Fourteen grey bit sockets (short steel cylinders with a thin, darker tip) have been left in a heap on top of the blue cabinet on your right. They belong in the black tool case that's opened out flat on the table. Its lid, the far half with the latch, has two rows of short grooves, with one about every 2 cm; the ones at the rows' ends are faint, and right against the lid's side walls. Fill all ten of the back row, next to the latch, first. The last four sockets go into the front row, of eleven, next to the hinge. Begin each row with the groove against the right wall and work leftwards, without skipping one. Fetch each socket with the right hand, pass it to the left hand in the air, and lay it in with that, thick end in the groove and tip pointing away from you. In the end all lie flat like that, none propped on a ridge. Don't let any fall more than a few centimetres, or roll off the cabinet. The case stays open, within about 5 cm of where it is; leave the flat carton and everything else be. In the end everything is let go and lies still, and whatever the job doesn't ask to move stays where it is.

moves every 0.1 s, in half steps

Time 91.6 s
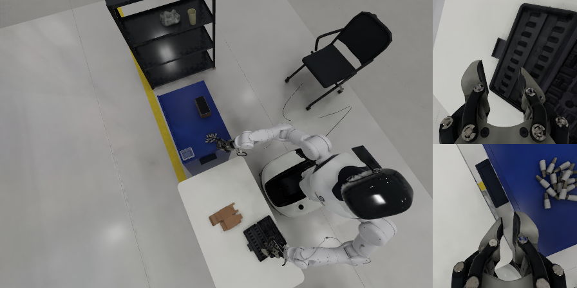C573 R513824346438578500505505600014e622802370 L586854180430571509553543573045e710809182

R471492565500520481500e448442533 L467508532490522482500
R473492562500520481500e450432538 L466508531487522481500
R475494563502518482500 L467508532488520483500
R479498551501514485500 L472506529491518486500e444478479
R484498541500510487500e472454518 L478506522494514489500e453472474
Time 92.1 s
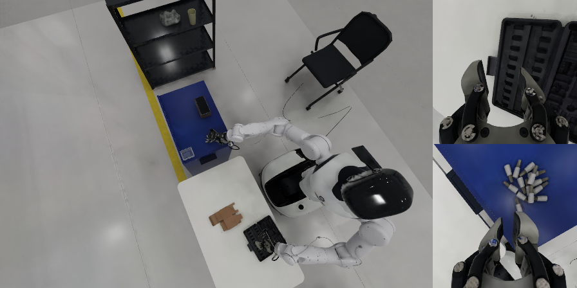C573 R507824360451587507520503598014e611790375 L579856189443581514571540558045e695807180

R491496522500506494500e484456522 L489504504494508494500
R489494525503506497500 L489504506496506493500
R493502522500504494500 L491508511496506493500
R493500522500506494500 L486504515496506495500e473478484
R493498517501506496500e491462516 L491504510496506495500e477474476
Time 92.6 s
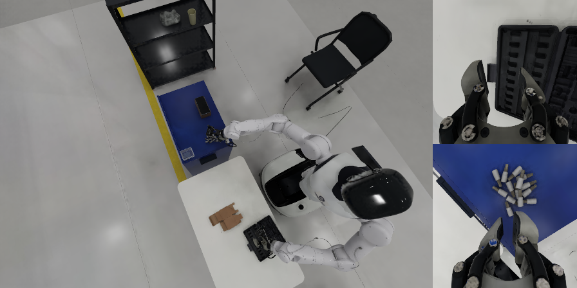C573 R505824364456589509525502597014e607784377 L576857192448584515576538553045e689803177

R494498515e492458520 L492502501496506495500
R495496523503504497500 L493504504496504495500
R496504518501504496500 L492504509498504494500
R494500513499504496500 L493504511499504496500e480480486
R496498508e494478506 L495502504e490480482
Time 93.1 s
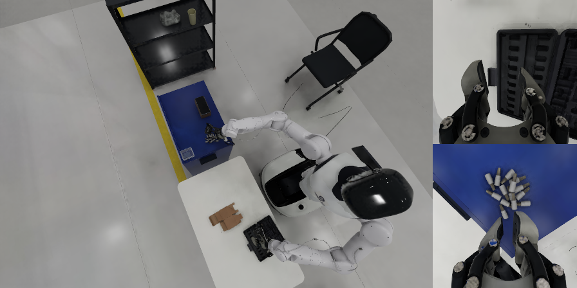C573 R504824368459591511528502596014e606778379 L574858193452586515579536549045e685800175

Re499480509 L501502496
R500498506
hold
hold
hold
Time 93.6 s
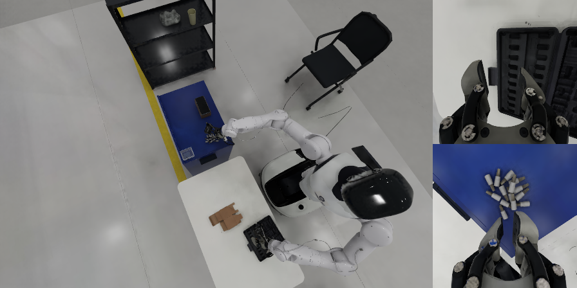C573 R504823368459590511528501596014e605776380 L574858193452586514579536549045e684799174

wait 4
R498514507496492493500
R498524511493488486500
R496524512490490484500
R495510504493494492500e486482496
R495508504494496494500e487480500
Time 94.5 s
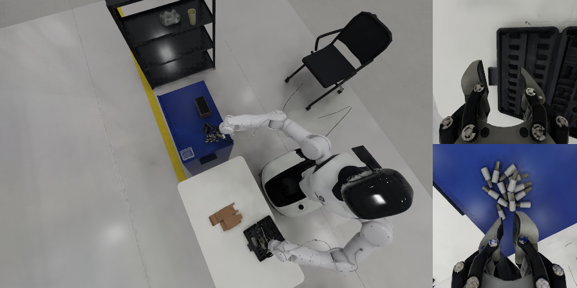C573 R504829370467595503521504598014e602775378 L574858193452586514579536549045e684799174

R495508510497494492500
R496510508496496493500
R496510501494496494500
R497510503494494494500
R497510503494494494500e483488487
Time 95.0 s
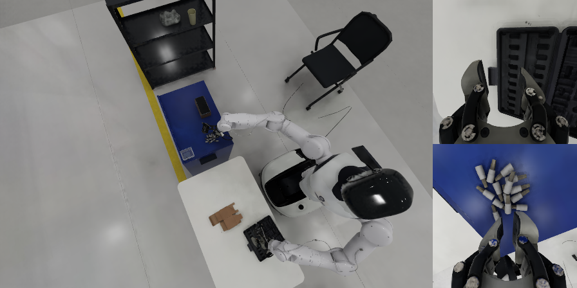C573 R504832372474596497516507598014e599774375 L574858193452586514579536549045e684799174

R496506501496496495500e487484494
R497498503
R496494499
R497496499
R497498497
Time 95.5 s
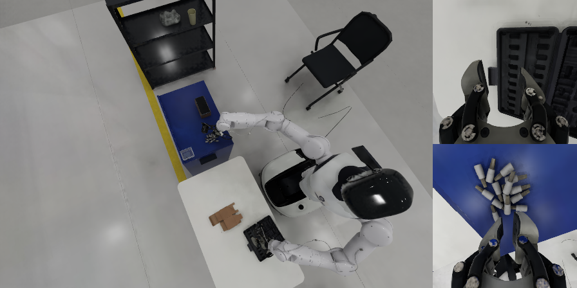C573 R504832373475597496515508599014e597772375 L574858193452586514579536549045e684799174

hold
hold
hold
hold
R495522498508502506500
R490544497518504509500
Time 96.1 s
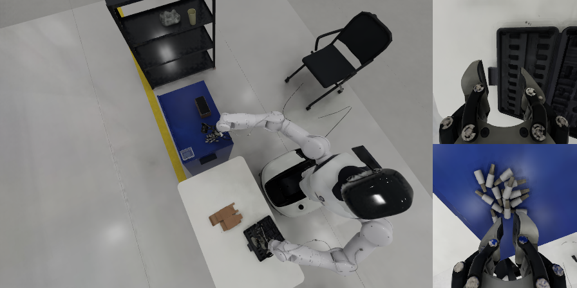C573 R502834373472596501517504598014e598773375 L574858193452586514579536549045e684799174

R496548493514502504500
R496536495
R496522501
R496514501
R497508499
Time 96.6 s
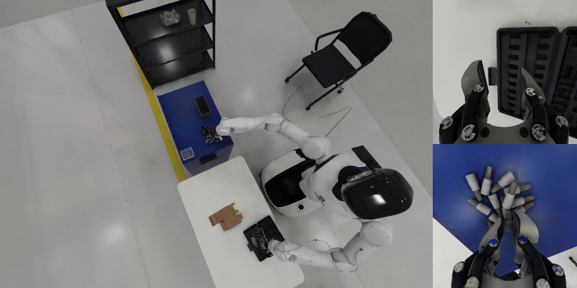C573 R501841372471596505517500599014e597776373 L574858193452586514579536549045e684799174

hold
R500500500498500501492
R500500500500500500492
R501500502500500500495
hold
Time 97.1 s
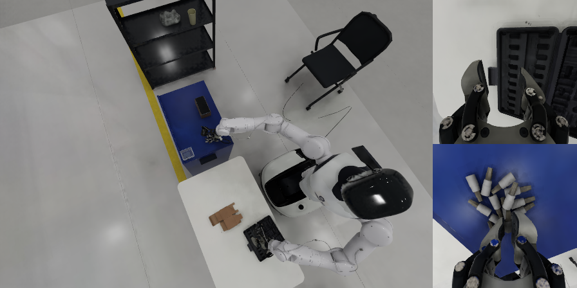C573 R501841372471596504517501599011e597776373 L574858193452586514579536549045e684799174

hold
R501488502
R501476502
R498454501
R497440497e499466515
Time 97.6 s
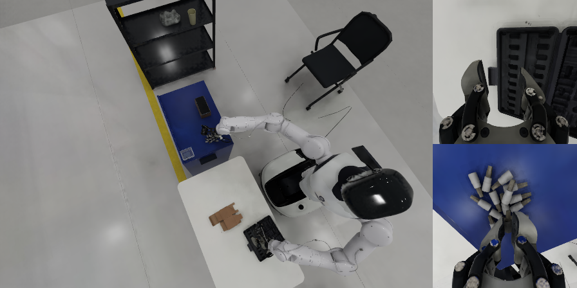C573 R501836372472596504517501599011e597774374 L574858193452586514579536549045e684799174

R495458498e499474511
R498484501
hold
hold
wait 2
R517496475496492499490 L496490527503504501500
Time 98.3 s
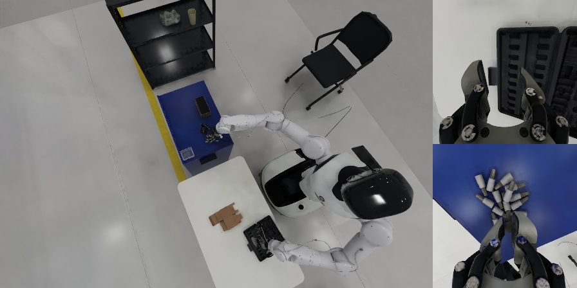C573 R501832371471596503516502599011e598770376 L574858193452586515579536549045e684799174

R533490453490484501490 L493480553505506502500
R539488447486476503490 L491474573508510506500
R542492450484472501490 L493476572511512507500e493494498
R542496450481470500490 L494478570513512506500e494490494
R543498452479470501490 L493476566513512506500
